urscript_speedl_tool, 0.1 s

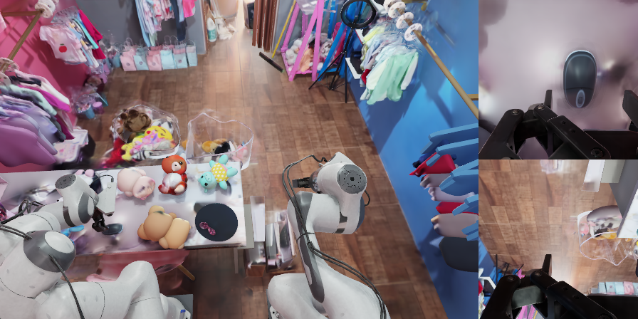R 249 859 498, -3 88 48, -100 0 -7, 88. L -593 1173 486, 3 100 -1, 18 -2 -98, 77. Camera 1270, 0 82 57, 100 0 0

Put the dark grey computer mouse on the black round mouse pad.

speedl(in_tool([0.000, 0.000, 0.000, 0.00, 0.00, 0.00]), a=5) # right
rq_move(0) # right
speedl(in_tool([-0.001, 0.021, 0.020, -0.01, -0.06, 0.01]), a=5) # left
rq_move(33) # left
